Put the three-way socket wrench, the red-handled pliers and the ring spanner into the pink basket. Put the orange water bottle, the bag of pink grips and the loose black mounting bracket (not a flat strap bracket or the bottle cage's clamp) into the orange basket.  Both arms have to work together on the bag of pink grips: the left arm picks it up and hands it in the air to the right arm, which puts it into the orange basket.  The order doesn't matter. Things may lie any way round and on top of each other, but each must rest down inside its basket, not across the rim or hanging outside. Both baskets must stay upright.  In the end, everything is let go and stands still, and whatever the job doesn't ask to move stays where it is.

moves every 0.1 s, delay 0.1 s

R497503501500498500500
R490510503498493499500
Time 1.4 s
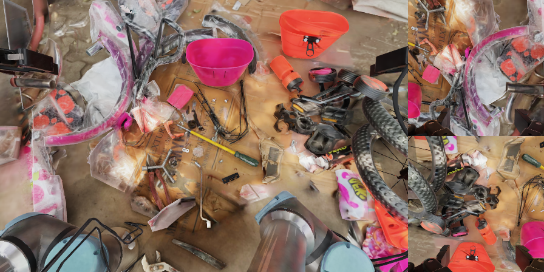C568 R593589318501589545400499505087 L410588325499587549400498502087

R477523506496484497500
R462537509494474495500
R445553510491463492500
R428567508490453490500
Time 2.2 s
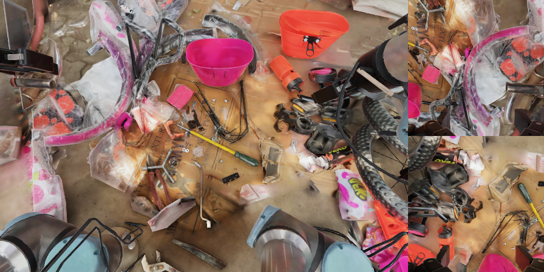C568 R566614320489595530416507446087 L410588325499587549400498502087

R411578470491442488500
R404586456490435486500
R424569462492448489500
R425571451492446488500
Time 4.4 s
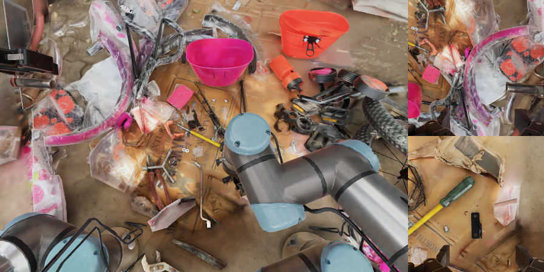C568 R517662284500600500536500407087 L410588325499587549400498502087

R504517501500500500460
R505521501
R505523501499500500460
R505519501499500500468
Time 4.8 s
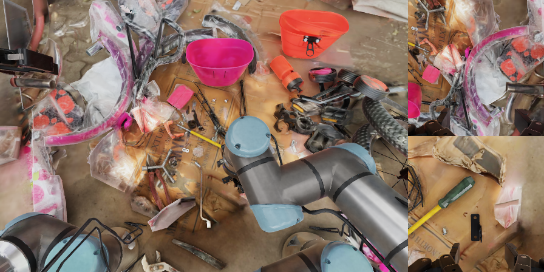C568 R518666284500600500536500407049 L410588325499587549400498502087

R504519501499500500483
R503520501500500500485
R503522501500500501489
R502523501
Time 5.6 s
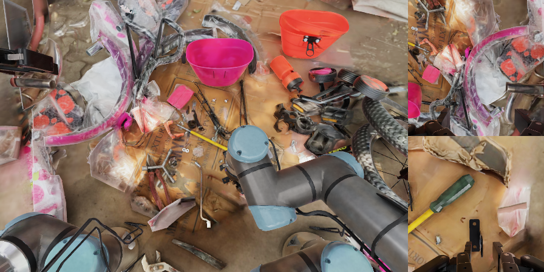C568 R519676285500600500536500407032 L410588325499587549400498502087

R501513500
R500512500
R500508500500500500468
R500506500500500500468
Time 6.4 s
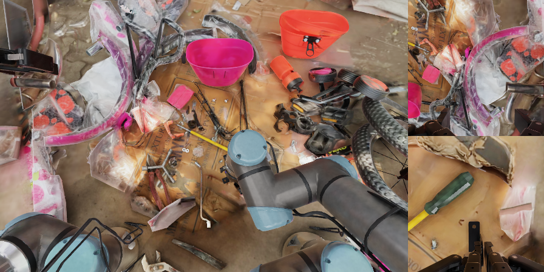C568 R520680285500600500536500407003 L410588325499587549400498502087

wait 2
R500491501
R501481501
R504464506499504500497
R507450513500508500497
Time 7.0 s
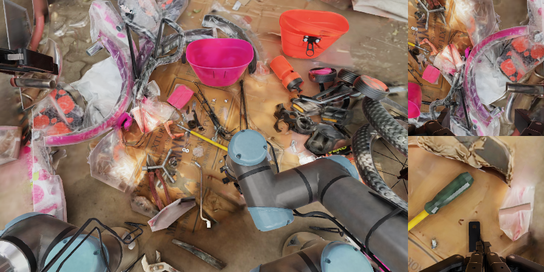C568 R520678285500600500536500407003 L410588325499587549400498502087

R514441522500514500497
R519435530501519501497
R521437533501521501497
R522440534501522501497
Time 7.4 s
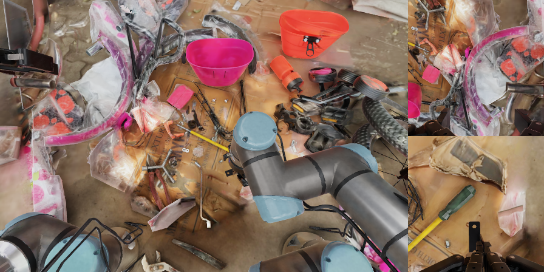C568 R523664290500600500525500403003 L410588325499587549400498502087

R517456525501517501497
R512470517500512501497
R507483510500507501497
R503491505500504500497
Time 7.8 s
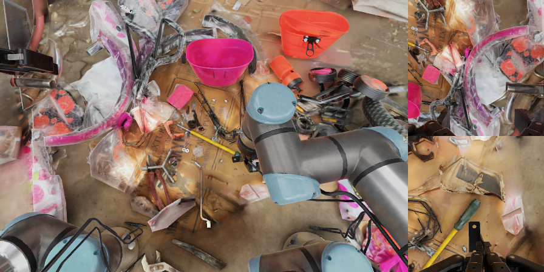C568 R527654296499600501512501401003 L410588325499587549400498502087

R501495503
R500497502
R500498501
R500499501
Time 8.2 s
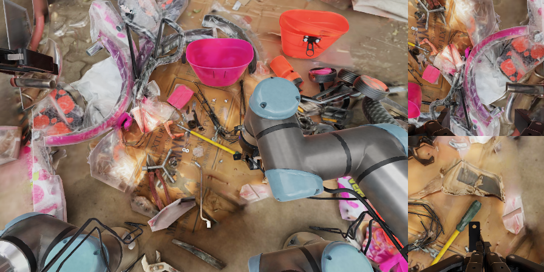C568 R527653296499600501511501401003 L410588325499587549400498502087

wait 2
R501498503
R501494511500503501497
R502488522500506501497
R504480538500511501497
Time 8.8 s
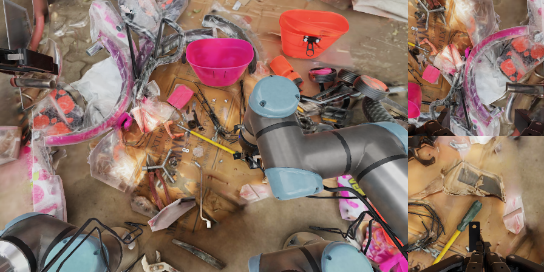C568 R527652299499600501508501400003 L410588325499587549400498502087

R506472554501516501497
R510465571501521501497
R514459586501526501497
R519456600501530501497
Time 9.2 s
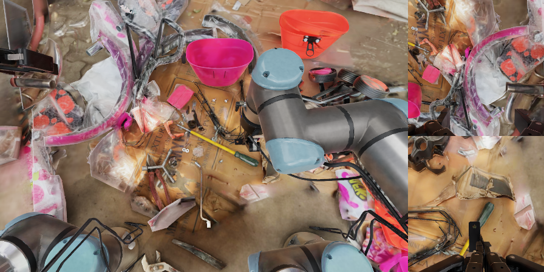C568 R529645311499600502495502400003 L410588325499587549400498502087

R526454612501534501497
R533454622501537501497
R528466596501529501497
R535468602501531501497
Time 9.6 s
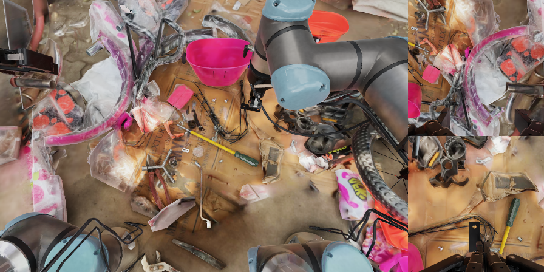C568 R536633341499600503465503406003 L410588325499587549400498502087

R543471608501534501497
R554472621502538502497
R545479597501531501497
R554482602502533501497
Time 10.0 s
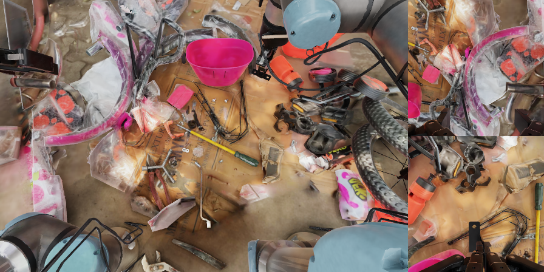C568 R546627367499600505441503420003 L410588325499587549400498502087

R562487604502536502497
R574491612502540502497
R562495589501532502497
R569499589501534502497
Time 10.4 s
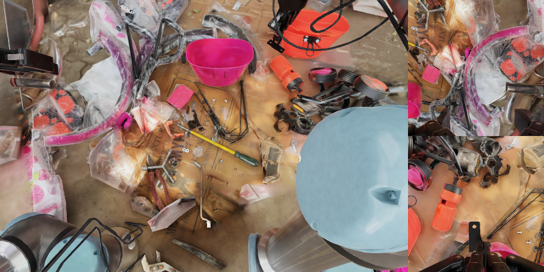C568 R559624389500600506422504438003 L410588325499587549400498502087

R575504587501535502497
R585509589502538502497
R593514588502539502497
R596519582502539502497
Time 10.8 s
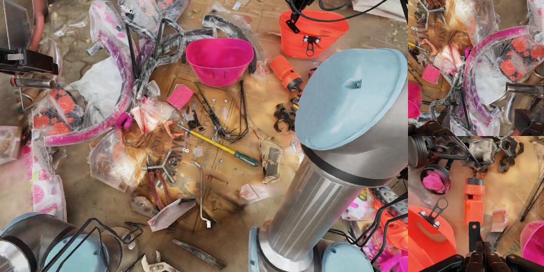C568 R580625413500600508406503467003 L410588325499587549400498502087

R595523573502538502497
R591525562502535502497
R584526551502532502497
R575525541502528502497
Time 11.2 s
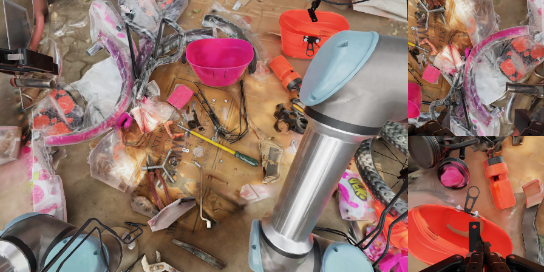C568 R599630427501600509400502493003 L410588325499587549400498502087

R564523532501524502497
R551519524501519502497
R538514516501514501497
R524510509500509501497
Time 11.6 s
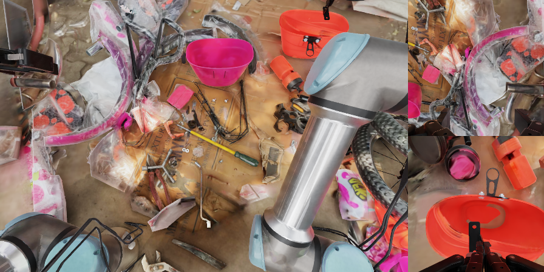C568 R614635435502599510401501513003 L410588325499587549400498502087

R515506505500505500497
R508504502
R505502501
R503501500
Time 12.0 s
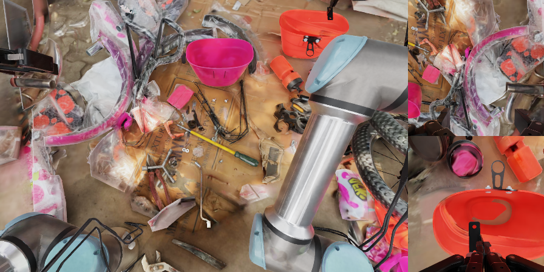C568 R617636436502599510401501517003 L410588325499587549400498502087

R503501500
R502501500
R502501499
R502501499
R502501499
R502501499
R502500500
R502500500
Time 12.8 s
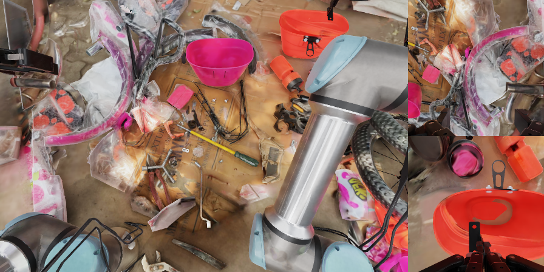C568 R617637436502599510401501517003 L410588325499587549400498502087

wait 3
R501505500
R500512499499501501497
R500518499
R500522499498501501497
R499524499
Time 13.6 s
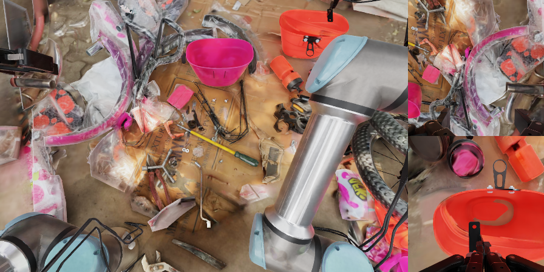C568 R618640436502600509402500517003 L410588325499587549400498502087

R499525499497500501497
R499522499
R499522499
R499523499
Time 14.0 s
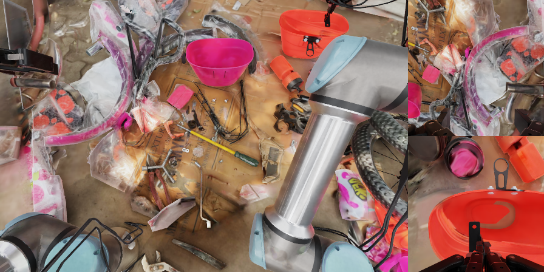C568 R618644436501600507402500518003 L410588325499587549400498502087

R499524499498500500497
R499526499497500500497
R499526499
R499527499497501501497
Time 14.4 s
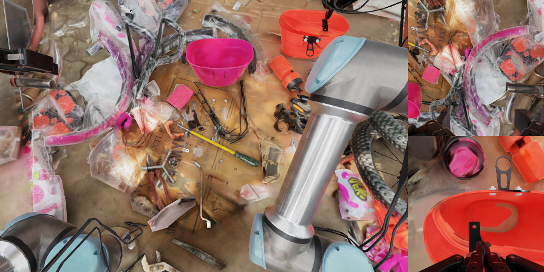C568 R618650435501600506402500518003 L410588325499587549400498502087

R498523499
R498523499
R498523499498500501497
R499524499
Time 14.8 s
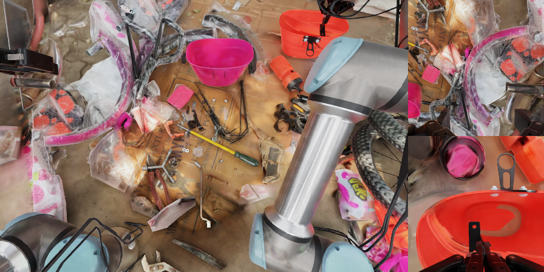C568 R618655435501600504402500518003 L410588325499587549400498502087

R499525499497500500497
R499526499
R499526499
R498523499498500500497
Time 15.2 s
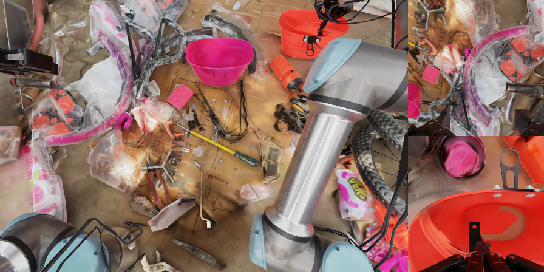C568 R618661435501600502402500518003 L410588325499587549400498502087

R498523499
R498523499
R498524499498500501497
R498525499
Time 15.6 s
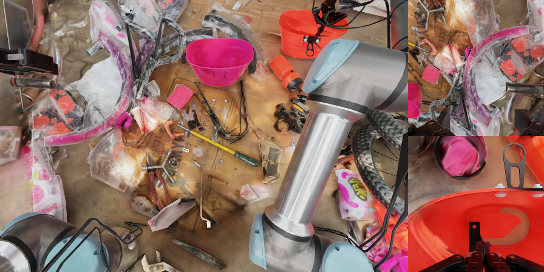C568 R618667435501600501402500518003 L410588325499587549400498502087

R498526499
R498526499
R498523500
R498521500
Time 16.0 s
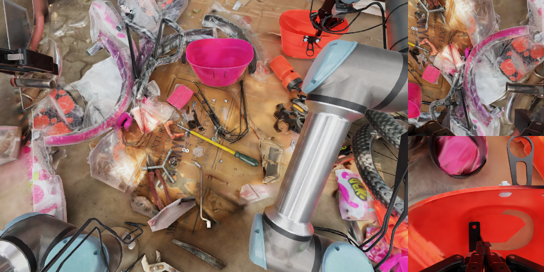C568 R618672435500600500402500519003 L410588325499587549400498502087

R499519500
R499516500
R499514500
R499510500500500500516
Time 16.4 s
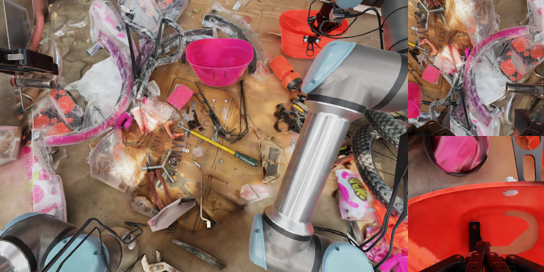C568 R618676435500600500402500519003 L410588325499587549400498502087

R498508500500500500516
R498505500500500500516
R498504499500500500516
R498503499499500500511
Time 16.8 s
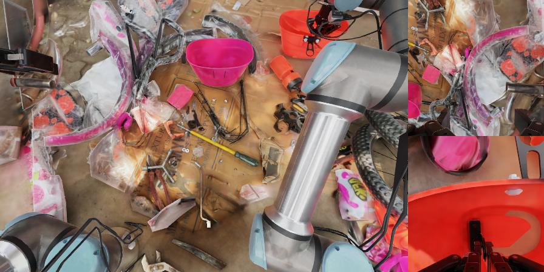C568 R618677435500600500402500519019 L410588325499587549400498502087

R498502499
R499491500
R499480500
R499462500
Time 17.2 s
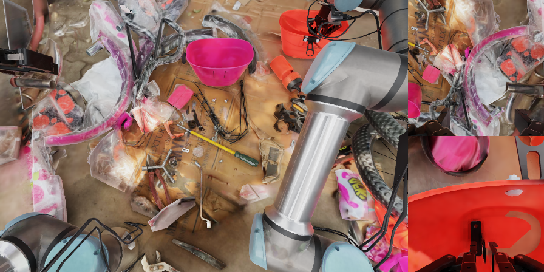C568 R618675435500600500402500519020 L410588325499587549400498502087

R499448500
R500433499
R501424497
R507422490501500500530
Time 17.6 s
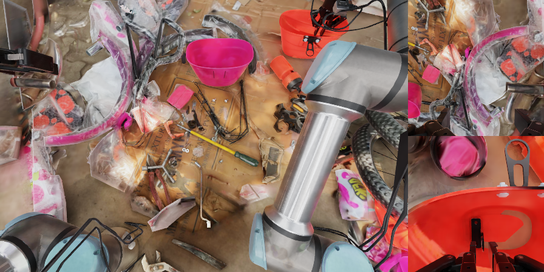C568 R618664435500600499402500519020 L410588325499587549400498502087

R513423482501500500530
R518430477501500500530
R520436474501500500530
R515454479500500500521
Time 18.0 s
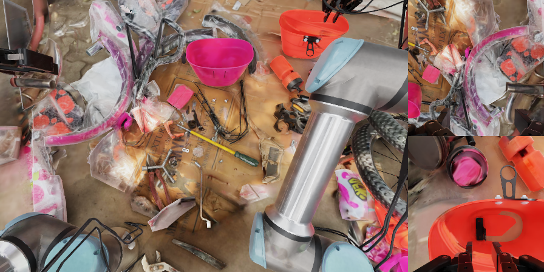C568 R621647430500600500402500519044 L410588325499587549400498502087

R510469485500500500506
R506482491
R503490496
R501494498
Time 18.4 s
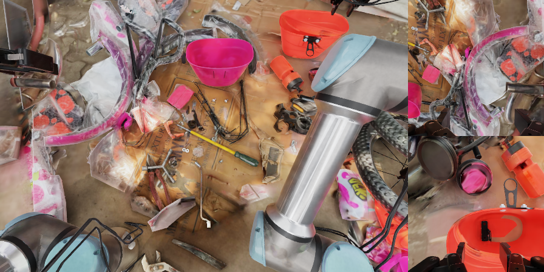C568 R623640427500600500402500519050 L410588325499587549400498502087

R501496499
R500497499
R500497499
R500497500
R500498500
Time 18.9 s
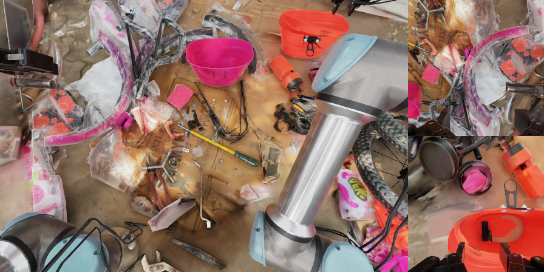C568 R624639427500600500402500519050 L410588325499587549400498502087

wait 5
L515518508497503500500
L555567522488509499500
L605634526477517500500
L598625522479516500500
L577600512483512500500
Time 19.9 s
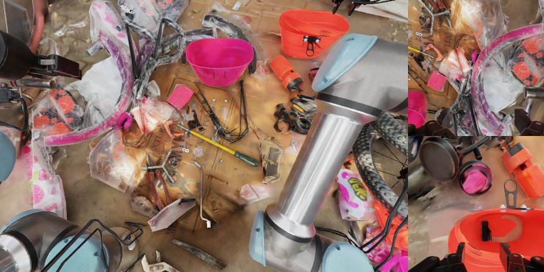C568 R624639427500600500402500519050 L425606331504592539401499511087

L595634490477516502500
L572605487482512502500
L557583486486510502500
L569616463480514505500
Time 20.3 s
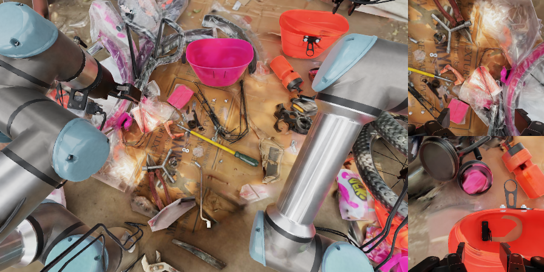C568 R624639427500600500402500519050 L446635329506597522403501523087

L552591467485511504500
L559618445480514507500
L542590454485510506500
L534581453486509506500
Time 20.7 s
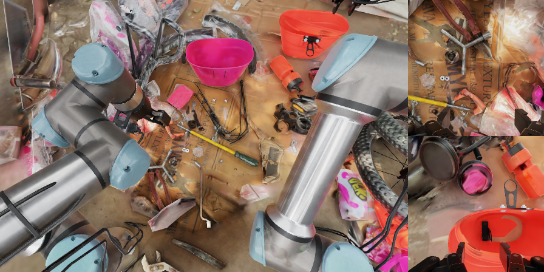C568 R624639427500600500402500519050 L459660319503600507405501533087

L521555466490506504500
L512535477494504503500
L506519487497502502500
L503510493
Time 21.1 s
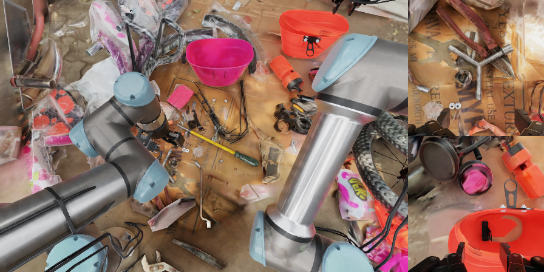C568 R624639427500600500402500519050 L463670313500600501407500536087

L501505497
L500503499
L500502499
hold
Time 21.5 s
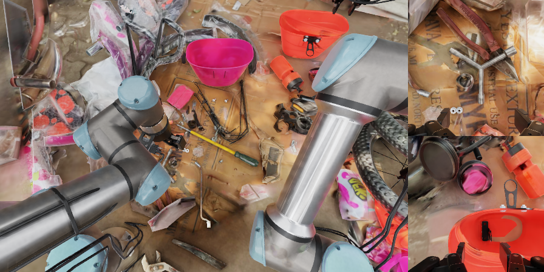C568 R624639427500600500402500519050 L463671312500600501407500537087

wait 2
L500506500499500500460
L499512500499500500460
L499518500499500500460
L499522500
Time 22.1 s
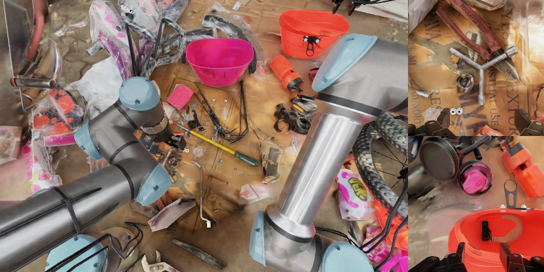C568 R624639427500600500402500519050 L463673312500600500407500537076

L499524500500499500460
L499519500500499500465
L499519500500499500479
L499520501500499500479
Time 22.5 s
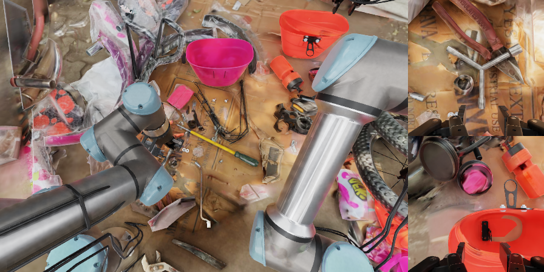C568 R624639427500600500402500519050 L463678312500600500407500536034

L499522501500500500486
L499523501
L499524500
L499520500
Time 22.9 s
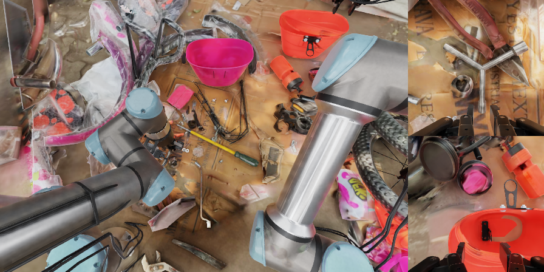C568 R624639427500600500402500519050 L463683312500600500407500536026

L499518500
L499516500
L499513500
L499512500
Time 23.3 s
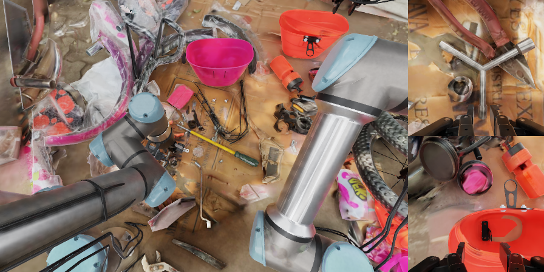C568 R624639427500600500402500519050 L463688312500600500407500536026

L499508500500499500474
L499506500500499500474
L499504500500499500474
L499502500
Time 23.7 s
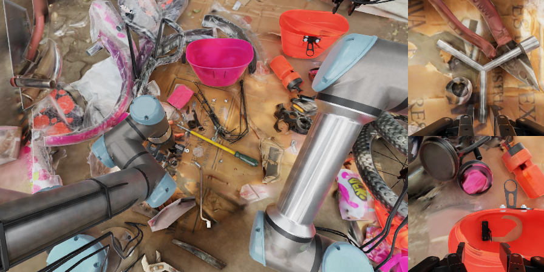C568 R624639427500600500402500519050 L463689312500600500407500536016

L499501500500500500484
L499501500500500500485
L500491501500500500485
L500482501
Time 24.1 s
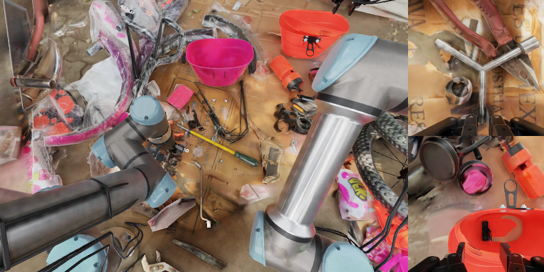C568 R624639427500600500402500519050 L463689312500600500407500536015

L503465507502497500490
L507450514503495499490
L511440524506491499490
L516434532508488498490
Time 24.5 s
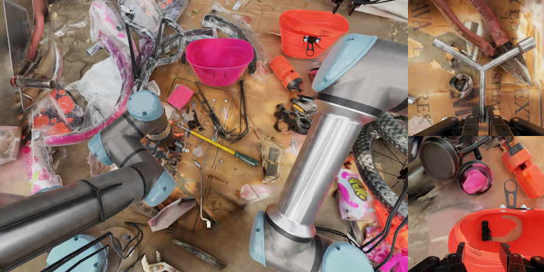C568 R624639427500600500402500519050 L464681314500600502406500533014

L517436536509486498490
L517440537509486498490
L513455528506489499490
L509470519504493499490
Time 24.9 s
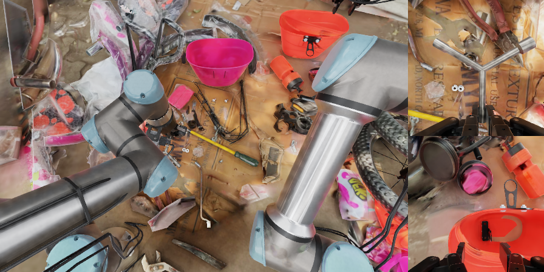C568 R624639427500600500402500519050 L468666323501600509402499522014

L505482511502496500490
L502491506
L501495503
L500497502
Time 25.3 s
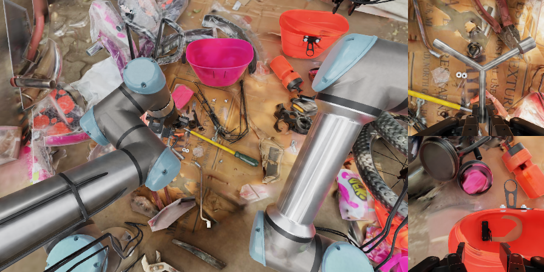C568 R624639427500600500402500519050 L469663325501599510402499519014

L500498501
L500498501
L500498501
L501498501
L501498501
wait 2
